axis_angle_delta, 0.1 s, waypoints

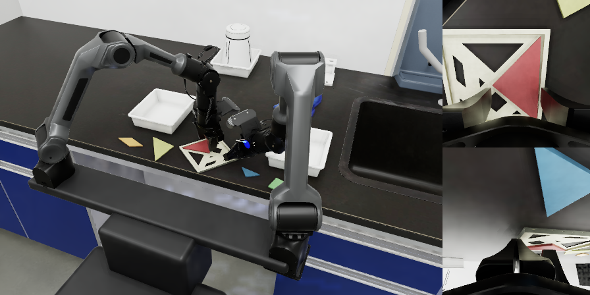R 319 -64 23, 37 67 -65, -88 48 0, 0. L 317 30 27, 1 1 -100, 63 78 1, 63. Camera -515 -365 730, 72 30 -62, 39 -92 0

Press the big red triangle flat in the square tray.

right position: -0.3 -0.4 -0.8; rotation: -0.90 0.33 -0.28 2.4
left position: -2.6 0.6 -0.2; rotation: 0.00 0.12 0.99 5.6; gripper: 5.3
